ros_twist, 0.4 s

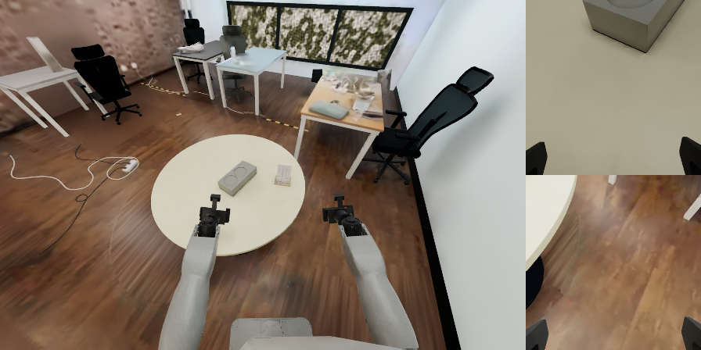R 590 -302 143, 78 -9 -62, 2 -99 16, 89. L 588 283 136, 76 8 -64, -2 -99 -14, 89. Base. Camera 159 63 885, 66 -1 -75, -1 -100 1

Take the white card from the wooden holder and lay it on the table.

right_twist: {linear: {x: 0.000, y: 0.000, z: 0.000}, angular: {x: 0.00, y: 0.00, z: 0.00}}
right_gripper: {position: 0.089}
left_twist: {linear: {x: 0.000, y: 0.000, z: 0.000}, angular: {x: 0.00, y: 0.00, z: 0.00}}
left_gripper: {position: 0.089}
cmd_vel: {linear: {x: 0.049, y: 0.001}, angular: {z: 0.023}}
